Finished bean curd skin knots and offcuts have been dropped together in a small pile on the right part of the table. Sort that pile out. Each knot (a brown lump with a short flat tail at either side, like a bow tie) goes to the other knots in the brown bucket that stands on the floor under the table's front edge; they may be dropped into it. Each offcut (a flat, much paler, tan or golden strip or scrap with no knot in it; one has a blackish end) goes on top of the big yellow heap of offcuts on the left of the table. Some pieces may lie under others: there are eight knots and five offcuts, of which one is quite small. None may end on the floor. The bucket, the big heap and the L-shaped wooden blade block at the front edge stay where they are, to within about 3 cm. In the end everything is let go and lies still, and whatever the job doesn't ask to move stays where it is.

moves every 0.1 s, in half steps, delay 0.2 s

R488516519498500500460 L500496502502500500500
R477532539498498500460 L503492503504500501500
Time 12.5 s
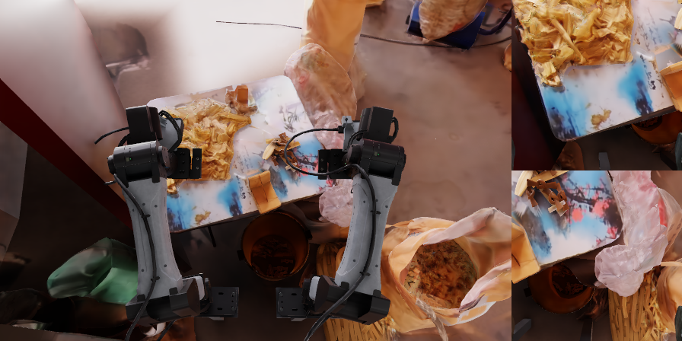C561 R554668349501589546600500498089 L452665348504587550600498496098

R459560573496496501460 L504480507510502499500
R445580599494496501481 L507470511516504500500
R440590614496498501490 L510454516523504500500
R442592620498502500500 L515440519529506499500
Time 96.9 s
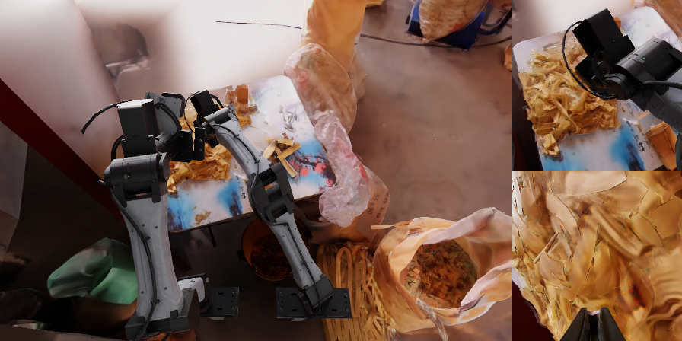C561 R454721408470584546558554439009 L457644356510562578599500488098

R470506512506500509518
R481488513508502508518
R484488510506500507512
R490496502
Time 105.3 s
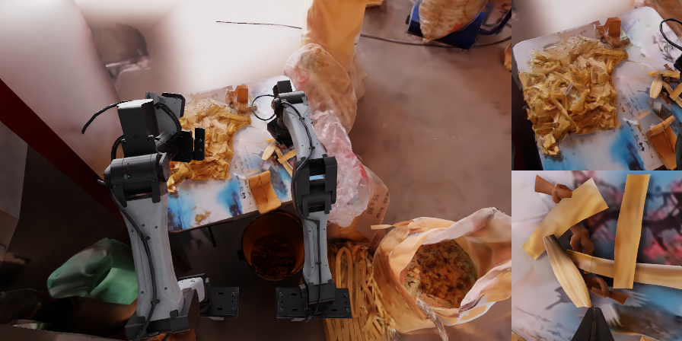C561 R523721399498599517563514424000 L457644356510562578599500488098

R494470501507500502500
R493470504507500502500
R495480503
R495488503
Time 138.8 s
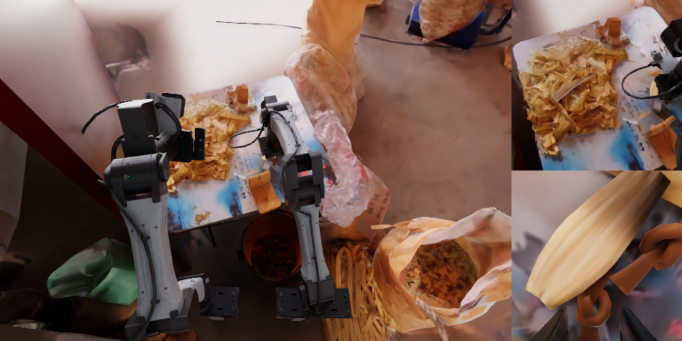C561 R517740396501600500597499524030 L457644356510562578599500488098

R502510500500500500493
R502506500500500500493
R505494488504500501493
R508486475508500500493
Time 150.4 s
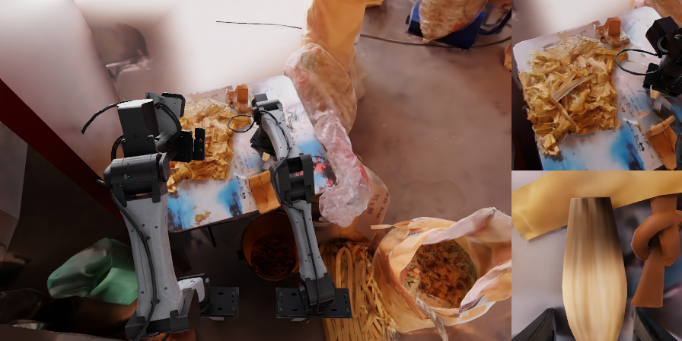C561 R511742401503600502588498452048 L457644356510562578599500488098

R503506503500498500495
R503506503500498500493
R504506501498498500493
R504506501498498500493
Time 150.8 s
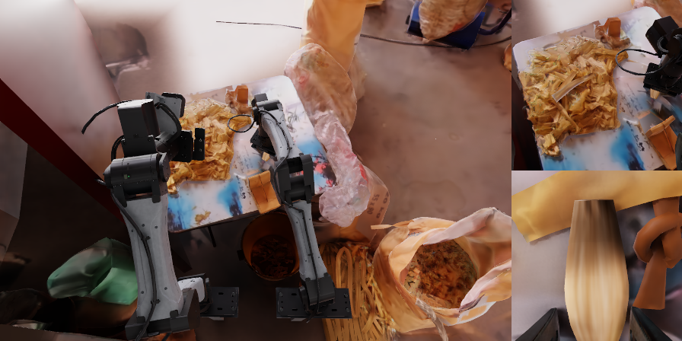C561 R511742402503600503588499453042 L457644356510562578599500488098

R506506499498500500493
R501486498502500501493
R500466498507500502493
R497432497514500505493
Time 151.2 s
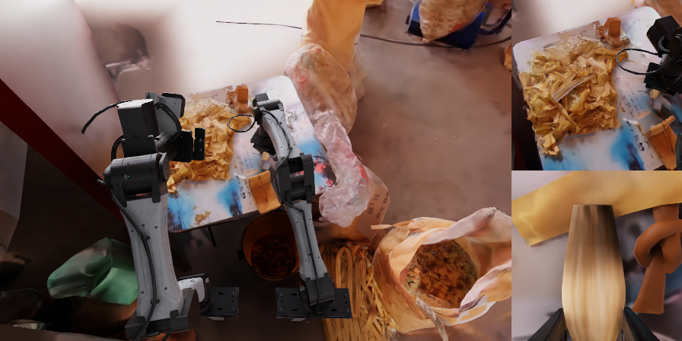C561 R512742402502600503588499453032 L457644356510562578599500488098

R497398495520500507495
R493366496527500510495
R487336505536500513506
R482344511539500515500
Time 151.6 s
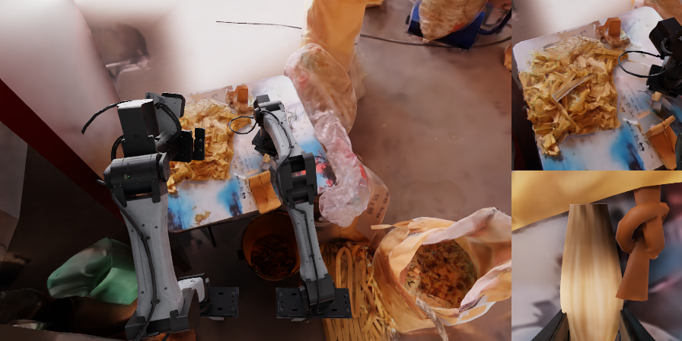C561 R513736399502600505588501453031 L457644356510562578599500488098

R483372506532500512500
R484416502521500511500
R484446502515500509500
R484458502510500508500
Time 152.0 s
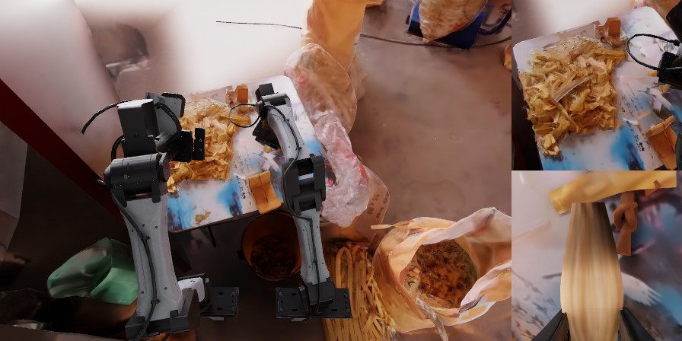C561 R513723399499599515588508454031 L457644356510562578599500488098

R484452504512500507500
R484450504512500507500
R484450504512500507500
R489452505512500507500
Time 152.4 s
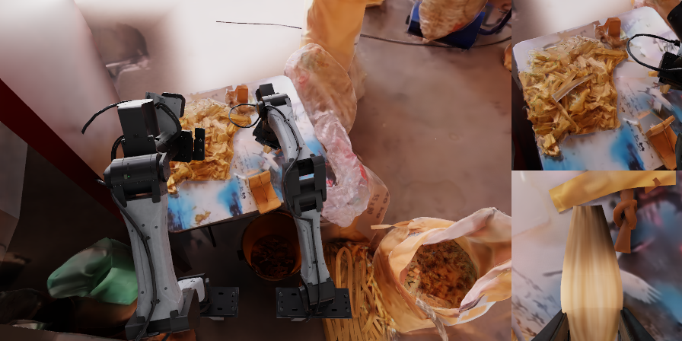C561 R512723399498599515588508454031 L457644356510562578599500488098

R493458504512500505500
R495476503507500502500
R496498501
R498514499
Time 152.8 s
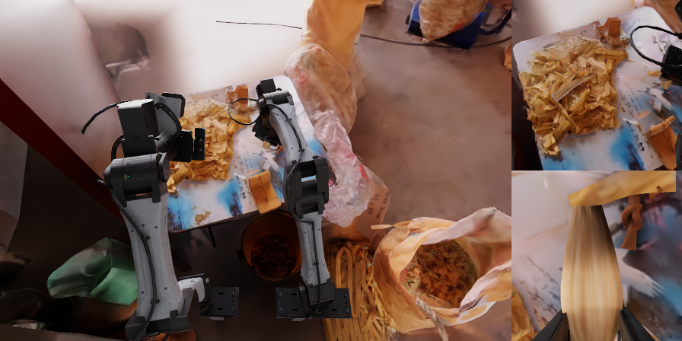C561 R512716400495598522588514455031 L457644356510562578599500488098

R498516499
R498514499
R498514499
R498514499
R498514499
R498514499
R500510498
R500504500
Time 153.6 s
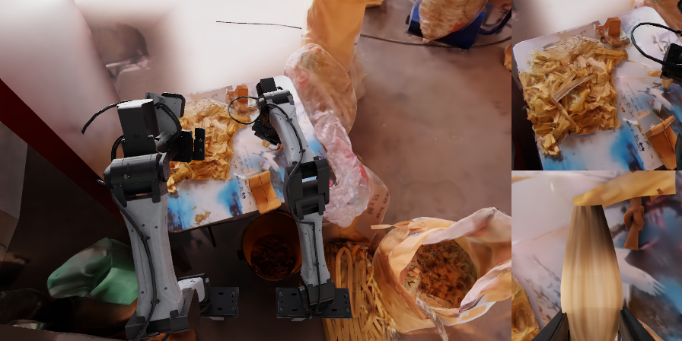C561 R511717400495598521588514454031 L457644356510562578599500488098

hold
hold
hold
hold
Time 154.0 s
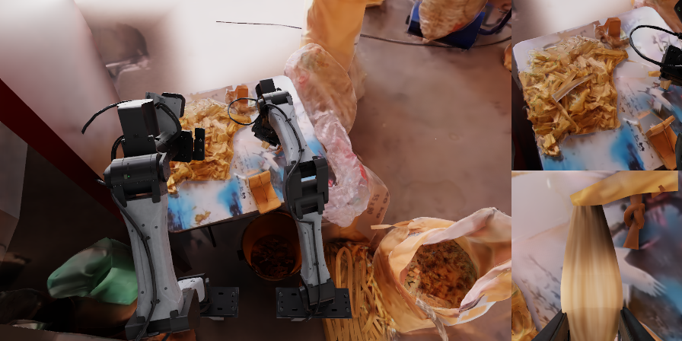C561 R511717400496598520588513454031 L457644356510562578599500488098

hold
hold
hold
hold
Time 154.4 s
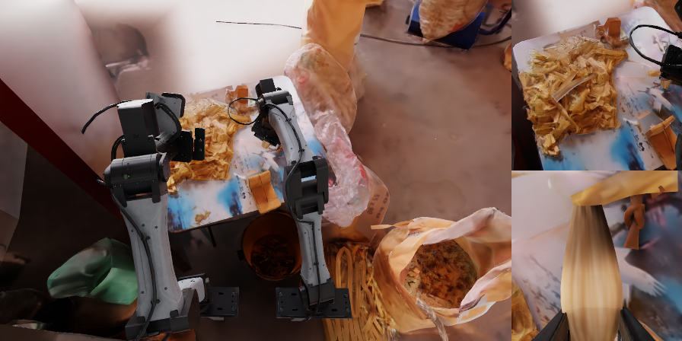C561 R511717400496598520588513454031 L457644356510562578599500488098

R477498506505504503500
R453494512510508506500
R406488522518516514500
R372482533524520521500
R352478536527526526500
R348478535528528530500
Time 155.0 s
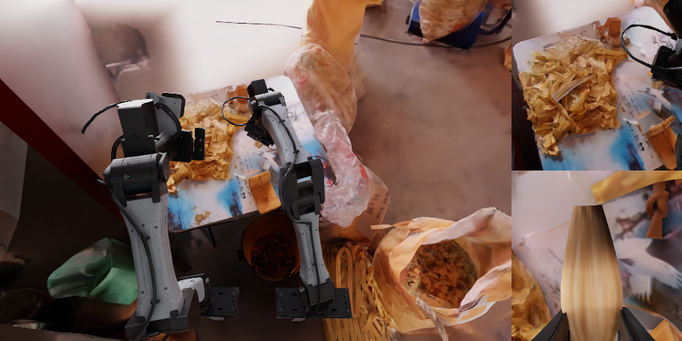C561 R500716400492597525585519452031 L457644356510562578599500488098

R352482526523532533500
R355482523521532534500
R356488516518532537500
R354496510516532537500
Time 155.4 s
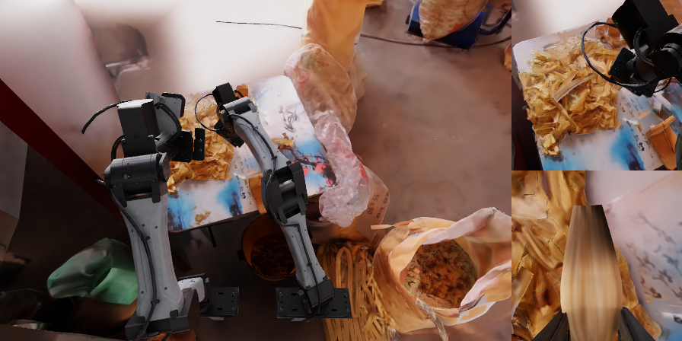C561 R474715402482592535576536446031 L457644356510562578599500488098

R371512504510528532500
R384524505507526529500
R426528511503520520500
R459526517503516512500
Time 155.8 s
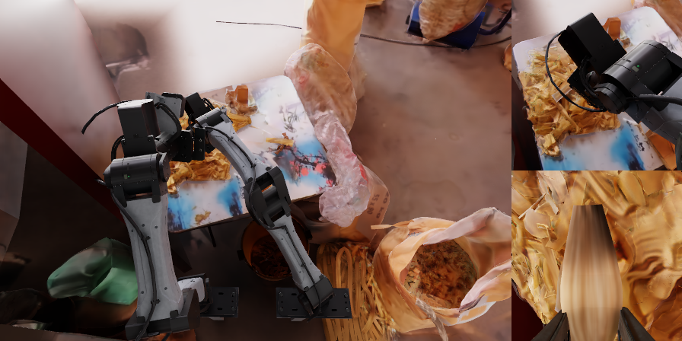C561 R451718399473587541564548440031 L457644356510562578599500488098

R487510522504512507518
R497496521505510505518
R503488520507506504512
R503488518507506502500
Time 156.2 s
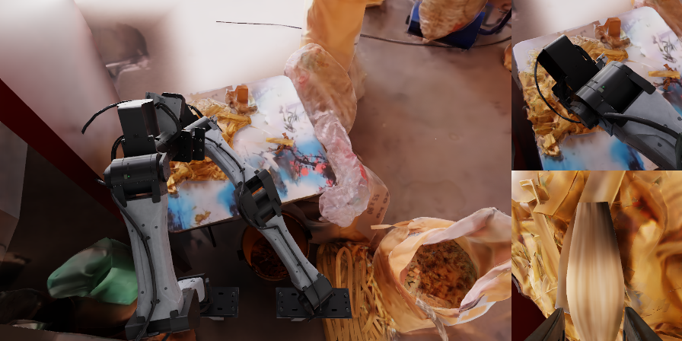C561 R445723398471587540559549436048 L457644356510562578599500488098

R506492515507504502500
R506492515506504500500
R505494513506502500500
R504490509
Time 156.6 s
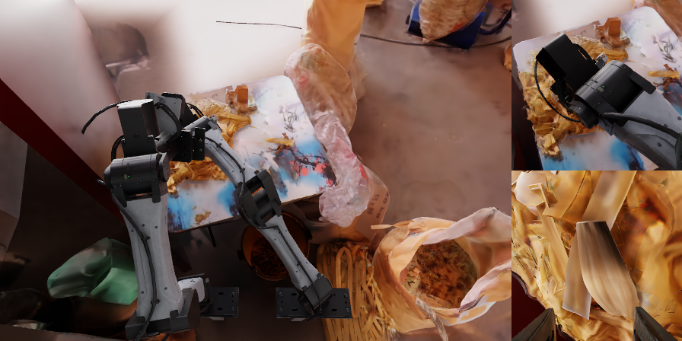C561 R445723399471586542558550436048 L457644356510562578599500488098

R503492505
R502492501
R502488500
R500482502
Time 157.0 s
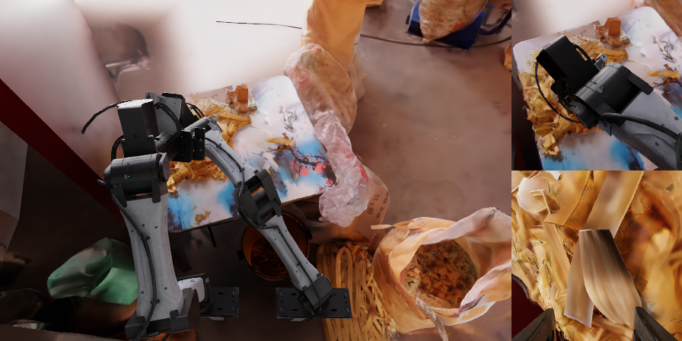C561 R445724400472586543558551436048 L457644356510562578599500488098

R500482502
R500482502
R500482502
R500482502
R500484502
R500488500
R502494500
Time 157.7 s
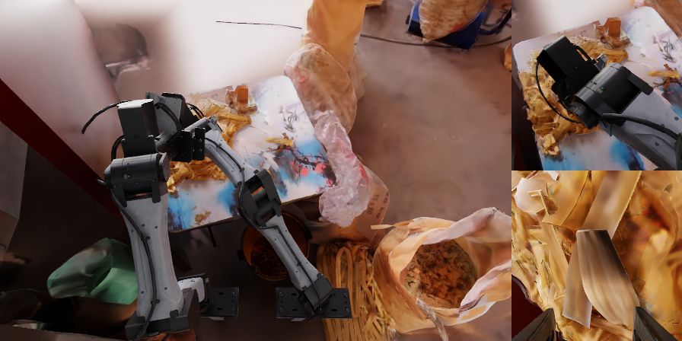C561 R445722400471585544557552436048 L457644356510562578599500488098

hold
hold
R502506500
R500508498
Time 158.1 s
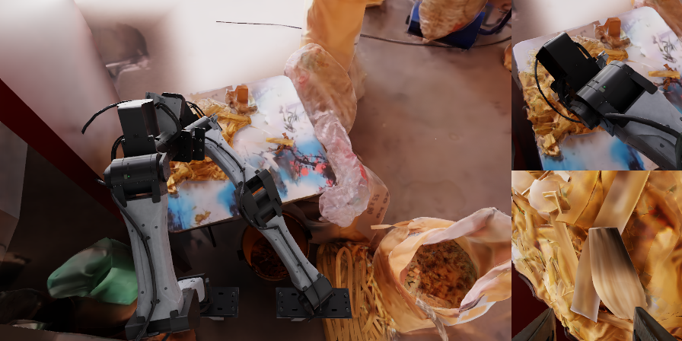C561 R445721401471585544557553437048 L457644356510562578599500488098

R500508498
R500506498
R500506498
R500506498
R500506498
R500506498
R500506500
R500506500
R509482502502500500495
R520460505504498501495
R568448518504496493493
R612438533506492484493
R648454537502488475494
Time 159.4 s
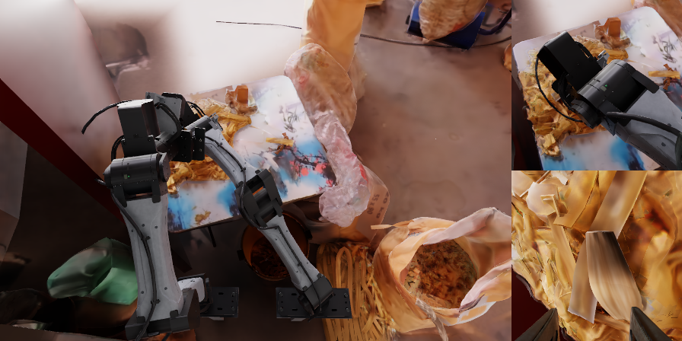C561 R448720401472585544559552438042 L457644356510562578599500488098

R664484535494486469500
R661518517485480465500
R653538502478476462500
R646542491475474465500
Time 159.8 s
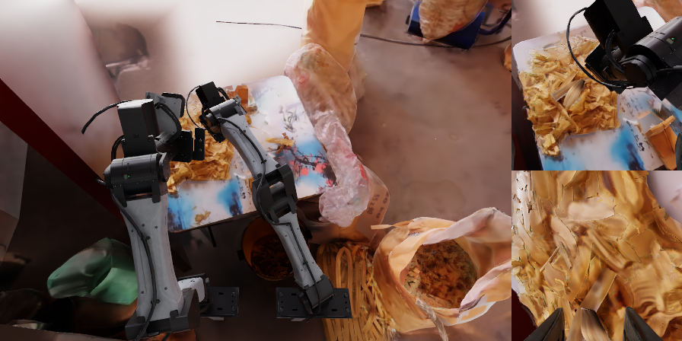C561 R474713410482587545566545439037 L457644356510562578599500488098

R645544486473472468500
R645550479468472473500
R646558473464470474500
R630564467462472479500
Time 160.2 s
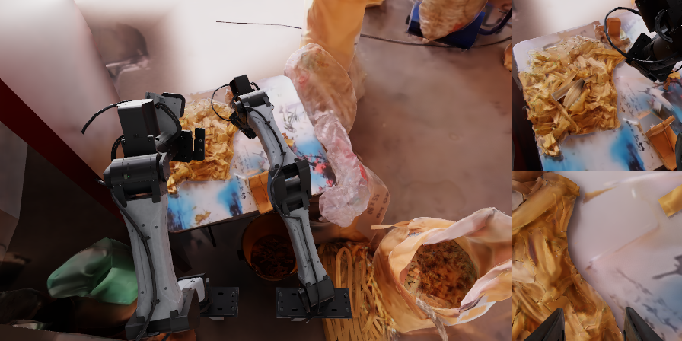C561 R499716411493594534577527442037 L457644356510562578599500488098

R615572464461472483500
R575574464464476489500
R546572463467480492500
R515554471477486498500
